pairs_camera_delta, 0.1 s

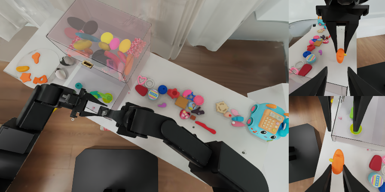R -84 83 503, -49 8 87, 26 -94 23, 19. L -154 53 496, 91 32 25, -27 94 -23, 36. Camera 686, 1 -24 -97

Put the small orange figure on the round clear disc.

R: position x=+0 y=+0 z=+0 grip=-5 | L: position x=+17 y=+11 z=+4 rotation rx=-0.1 ry=-0.2 rz=+0.0 grip=-1
